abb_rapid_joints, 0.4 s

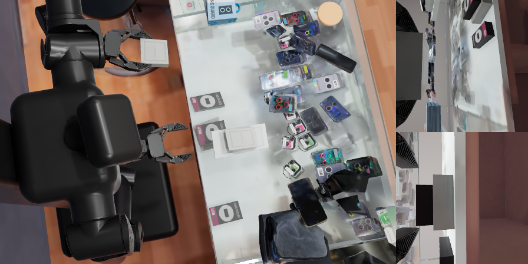R joints -3 -10 84 -69 163 29 74, 262 44 68, 96 3 -27, -3 100 1, 87. L joints 19 93 -78 -117 -160 59 -60, 182 326 227, 90 -20 -39, 22 98 1, 84. Camera 236 -223 1768, 3 17 -99, 98 -18 0
T_ROB_R: MoveAbsJ [-3.1,-10.5,84.1,-69.0,162.6,28.6,74.4], vmax, fine, tool0;
T_ROB_R: g_MoveTo 86.7;
T_ROB_L: MoveAbsJ [19.0,93.0,-78.2,-117.2,-159.5,58.6,-60.5], vmax, fine, tool0;
T_ROB_L: g_MoveTo 83.8;

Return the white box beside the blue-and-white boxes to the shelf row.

T_ROB_R: MoveAbsJ [-5.7,-8.1,87.6,-66.7,160.5,28.6,76.9], vmax, fine, tool0;
T_ROB_R: g_MoveTo 87.3;
T_ROB_L: MoveAbsJ [17.3,75.4,-77.2,-98.3,-154.3,58.9,-52.2], vmax, fine, tool0;
T_ROB_L: g_MoveTo 69.2;
